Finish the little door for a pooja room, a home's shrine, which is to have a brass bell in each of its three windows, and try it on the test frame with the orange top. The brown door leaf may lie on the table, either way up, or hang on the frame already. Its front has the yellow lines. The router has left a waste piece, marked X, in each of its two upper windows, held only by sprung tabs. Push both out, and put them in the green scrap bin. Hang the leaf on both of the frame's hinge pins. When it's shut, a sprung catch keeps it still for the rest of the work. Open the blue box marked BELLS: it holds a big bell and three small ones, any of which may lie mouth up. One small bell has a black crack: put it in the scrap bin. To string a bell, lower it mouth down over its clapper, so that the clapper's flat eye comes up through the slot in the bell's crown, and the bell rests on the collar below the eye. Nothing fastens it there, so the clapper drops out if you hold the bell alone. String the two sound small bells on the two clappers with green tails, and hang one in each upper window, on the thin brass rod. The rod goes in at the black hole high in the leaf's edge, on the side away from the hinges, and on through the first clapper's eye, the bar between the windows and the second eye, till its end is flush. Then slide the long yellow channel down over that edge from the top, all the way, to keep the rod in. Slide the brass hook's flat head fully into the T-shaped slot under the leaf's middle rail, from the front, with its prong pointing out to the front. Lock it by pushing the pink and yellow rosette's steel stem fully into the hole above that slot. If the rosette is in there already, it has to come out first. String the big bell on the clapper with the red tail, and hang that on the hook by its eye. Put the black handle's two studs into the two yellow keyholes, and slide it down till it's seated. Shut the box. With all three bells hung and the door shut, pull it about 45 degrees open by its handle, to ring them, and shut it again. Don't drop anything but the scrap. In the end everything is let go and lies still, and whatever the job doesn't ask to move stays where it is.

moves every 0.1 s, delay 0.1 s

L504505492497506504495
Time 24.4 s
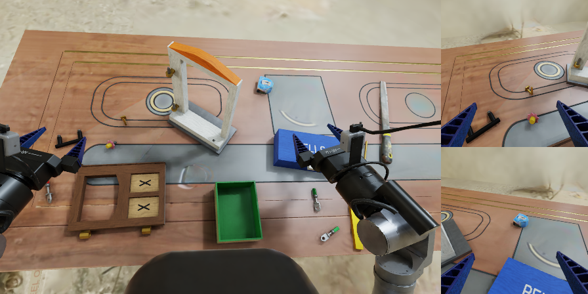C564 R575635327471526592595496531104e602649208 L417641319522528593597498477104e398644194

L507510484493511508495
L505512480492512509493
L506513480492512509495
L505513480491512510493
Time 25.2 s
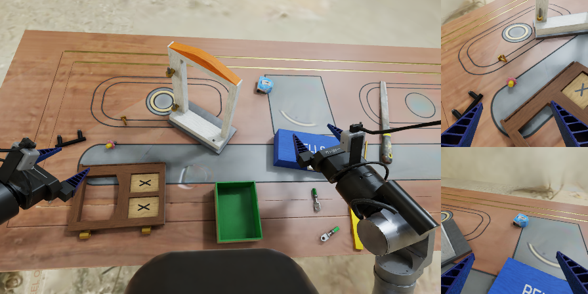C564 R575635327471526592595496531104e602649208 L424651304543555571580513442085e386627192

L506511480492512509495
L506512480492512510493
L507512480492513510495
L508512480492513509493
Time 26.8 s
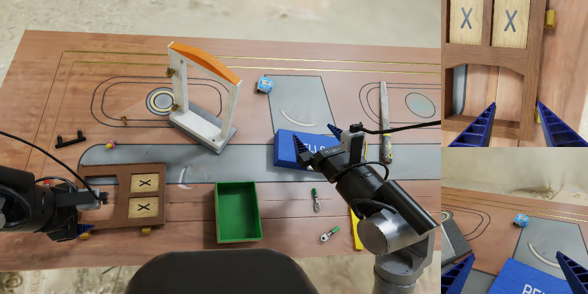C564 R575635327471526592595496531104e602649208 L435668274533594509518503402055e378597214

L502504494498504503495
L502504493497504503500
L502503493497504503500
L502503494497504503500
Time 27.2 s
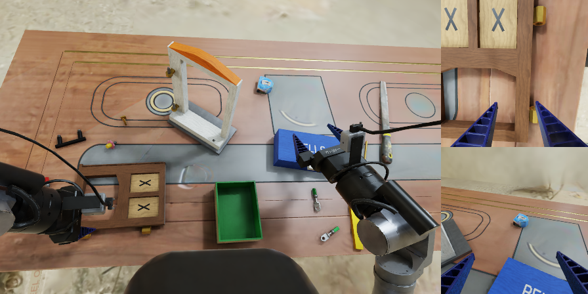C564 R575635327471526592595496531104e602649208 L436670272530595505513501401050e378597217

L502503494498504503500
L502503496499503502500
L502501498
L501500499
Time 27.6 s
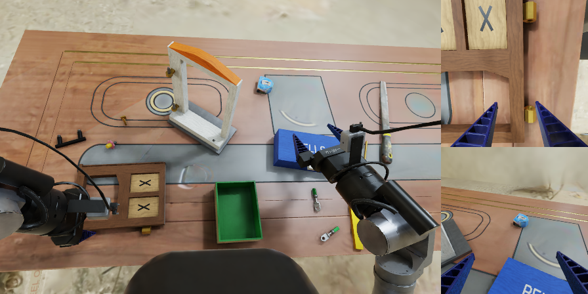C564 R575635327471526592595496531104e602649208 L437671270526596501508499400050e378598220

hold
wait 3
L503508500
L505515500499500500500
L507515499
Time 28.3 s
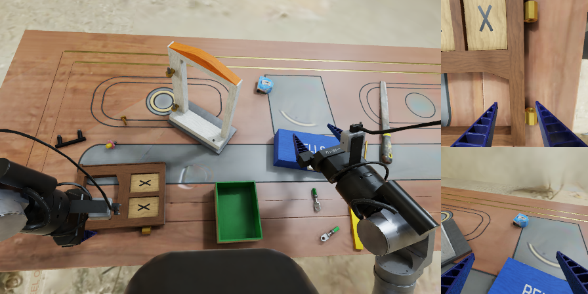C564 R575635327471526592595496531104e602649208 L438674270526596501508498400050e379600221

L505512501
L503507500
L502506499
L502507500
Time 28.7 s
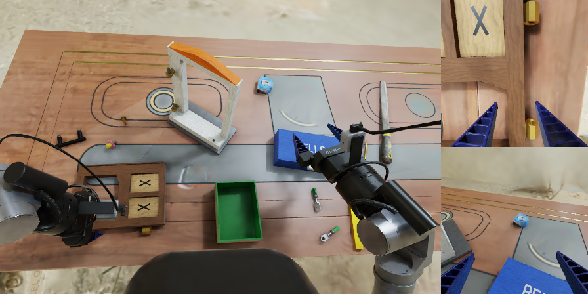C564 R575635327471526592595496531104e602649208 L439677270526596500508498400050e379604222

L502507500
L502507500
L502507500
L502506500
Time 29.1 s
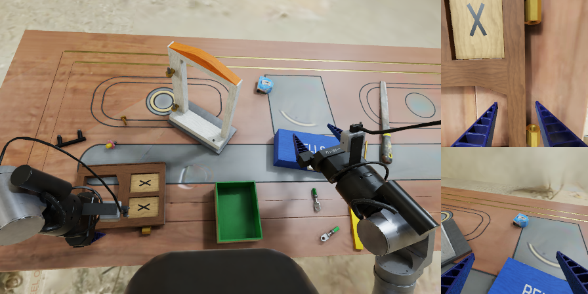C564 R575635327471526592595496531104e602649208 L440680270526596500508498400050e379606222

L501503500499499500460
L500501500499499500460
L500500500500500500464
L500500500500500500479
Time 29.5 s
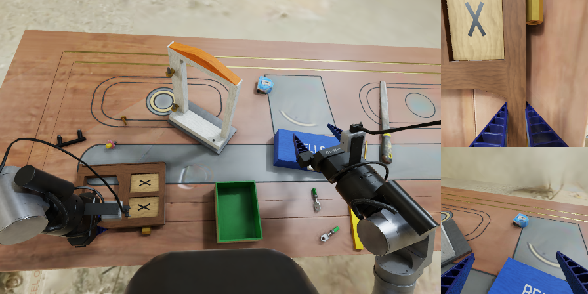C564 R575635327471526592595496531104e602649208 L440681270526596500509497400022e380607223

L500500500500500500479
L500500500500500500479
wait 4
R493503493498493497493 L500487500
R486507485495486494493 L500474500
R488508483494484493490 L507469502
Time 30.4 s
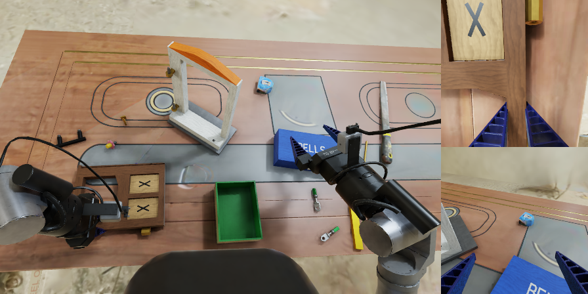C564 R571637324462530588591494541098e605646207 L440676269526596498509496400022e380606224

R487508483495484493493 L513471501
R489506485496487493490 L524480498
R490506487496488494493 L532487498
R491504488496489495500 L534492495502502499490
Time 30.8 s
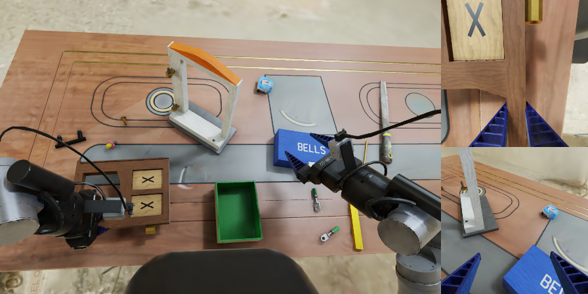C564 R566640317449539577580489559087e611639207 L447668268526597499510496401022e381605229

R491504489496490496493 L534491500502502500490
R490504488497489495493 L535491503
R490505487497489495500 L534490505502502499490
R488505487496490496493 L533492502e520497533
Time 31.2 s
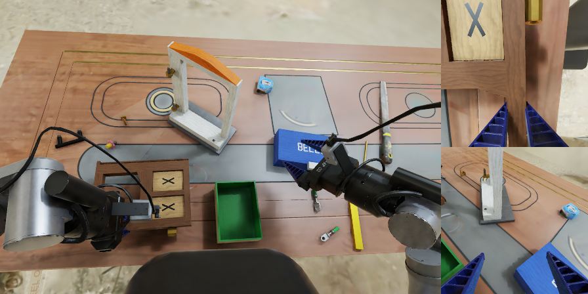C564 R561641312440547565569487572079e615635210 L461665267526597500509497400022e388611243

R486506486496489496493 L535493499e523492535
R486506485496488495500 L537492497502502500490
R492505491497493497500 L522494499
R491504491497493497493 L522495496
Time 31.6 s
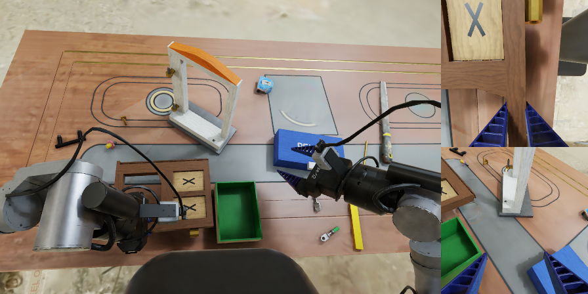C564 R556643307435554553556487582073e617631214 L475662266527596501508498400022e399610257

R486506485496490496493 L529496492e525489525
R485506484496489495500 L535494490e530485528
R484507482496488495493 L533495491
R483507481496487495493 L535496490
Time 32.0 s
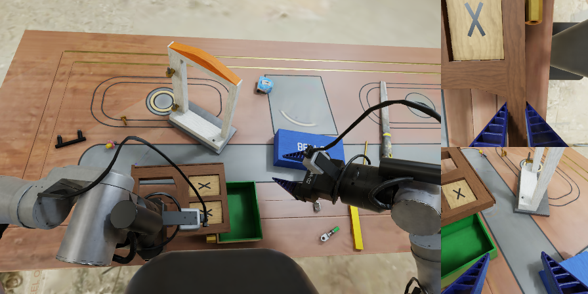C564 R551645301432560542544488589065e619628218 L485661262526596501508498400022e408607265

R484506483496489496500 L531497491
R483506482496488495500 L531497496e533484517
R481507478495486494500 L534497499501501500490e535481516
R484506482496489495500 L529497501
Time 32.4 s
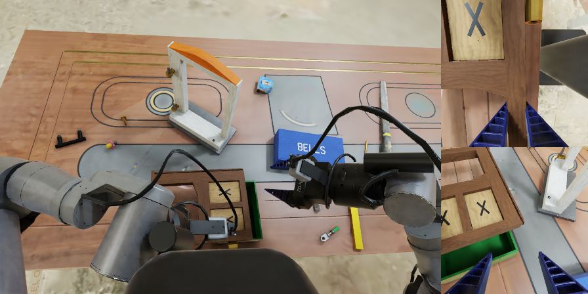C564 R545647294430567526527491596060e620624223 L499660259526597501508498400022e422605272

R483506481497489496495 L518504500
R482506479496488495495 L510509501
R484506481496488495500 L508510500
R491503490498494497500 L506505500e504494501
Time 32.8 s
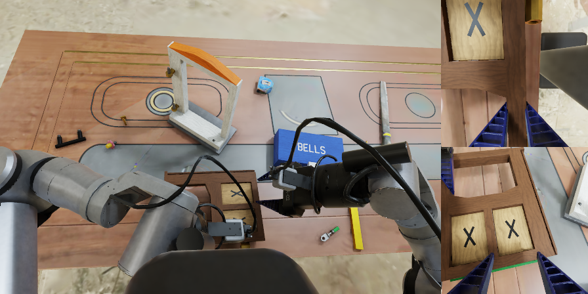C564 R537650285432573509509495600055e619620231 L506663259526597501507499400022e429604275

R493503491498495498500 L503501500e501491501
R492503490498494498500 L501499503
R492503490498494498500 L501499502
R493503491498495498500 L501499501
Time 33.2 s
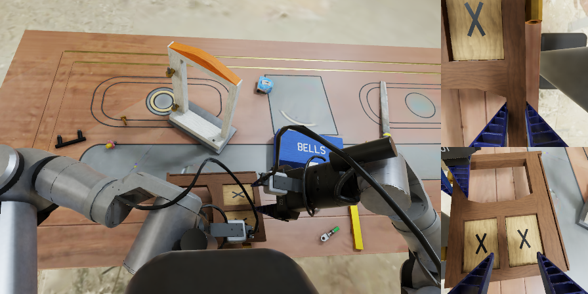C564 R534650283433574504503497600055e619619235 L506663259526597501507499400022e430603275

R494503492498496498500 L501499501
R495502493499497498500 L501499501
R495502493499497499500 L501499501
R495503493498496499500 L501498501
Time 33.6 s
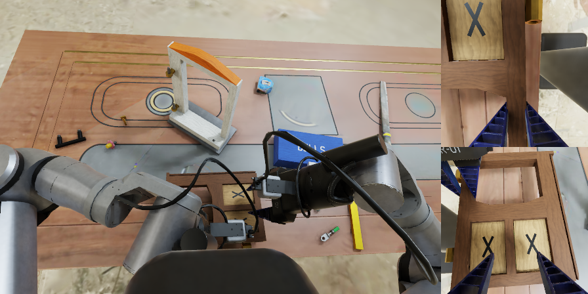C564 R532651280435576499498499600055e618619238 L506663259526597501507499400022e430603275

R496502494498497499500 L501499501
R498501497
R499501498 Le501495500
R499501498 Le501495500
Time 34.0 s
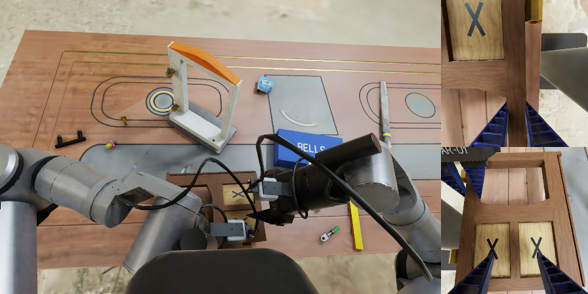C564 R531651279436577497495500600055e617619239 L506663259526596501507499400022e430602275

R500501498
R500501498
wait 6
R499515501501500500500 L499501500501501500490
R498528501 L499503500
